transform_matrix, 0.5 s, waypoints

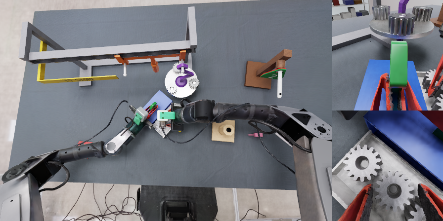R 370 24 36, 1 55 -84, 100 -2 0, 46. L 420 84 67, 72 -66 -24, -68 -74 -1, 10. Camera 304 -8 717, 15 7 -99, -2 -100 -7
right matrix: 0.011 1.000 0.011 0.370 0.838 -0.015 0.546 0.024 0.546 0.004 -0.838 0.036; gripper: 0.046
left matrix: 0.166 -0.677 0.718 0.420 -0.167 -0.736 -0.656 0.084 0.972 -0.012 -0.235 0.067; gripper: 0.010

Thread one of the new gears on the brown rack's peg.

right matrix: 0.011 1.000 0.013 0.368 0.841 -0.016 0.540 0.024 0.541 0.005 -0.841 0.034; gripper: 0.048
left matrix: 0.172 -0.678 0.715 0.420 -0.164 -0.735 -0.658 0.084 0.971 -0.004 -0.237 0.067; gripper: 0.000
